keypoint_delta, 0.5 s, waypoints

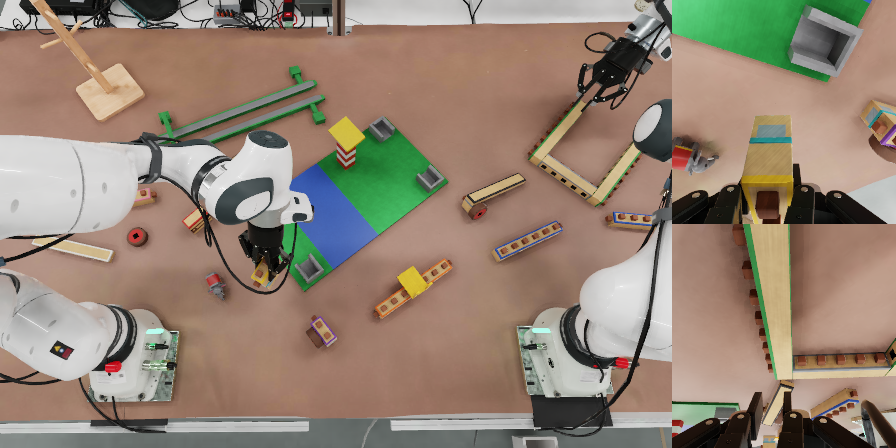R 655 912 687, -48 70 -52, 73 -1 -69, 22. L -172 905 224, -13 88 -46, 86 -13 -49, 32. Camera 1036, -1 94 35, 100 1 0

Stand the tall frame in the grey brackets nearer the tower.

R500499500496499502502499496 L736481439416503535480491515
